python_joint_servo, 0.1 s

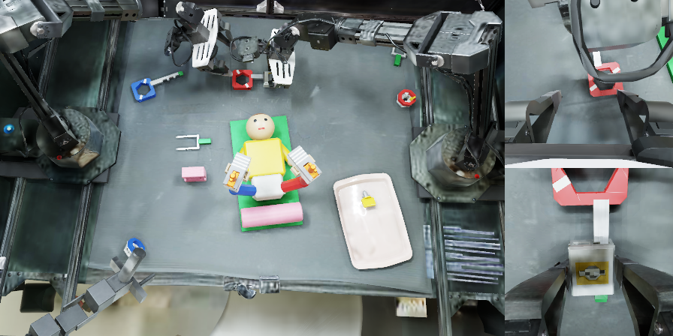R joints -30 31 -1 11 49 -38, 215 -13 17, -3 24 -97, 100 6 -2, 35. L joints 42 10 26 -31 35 -111, 238 97 65, 1 -47 -88, -100 7 -5, 71. Camera -292 25 909, 28 0 -96, 5 -100 1
right.servo_j([-0.522, 0.535, -0.022, 0.194, 0.856, -0.664])
right.gripper.move(0.035)
left.servo_j([0.735, 0.177, 0.446, -0.543, 0.605, -1.945])
left.gripper.move(0.071)

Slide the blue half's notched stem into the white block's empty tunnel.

right.servo_j([-0.542, 0.526, -0.033, 0.183, 0.863, -0.660])
right.gripper.move(0.000)
left.servo_j([0.737, 0.128, 0.503, -0.503, 0.625, -1.755])
left.gripper.move(0.070)
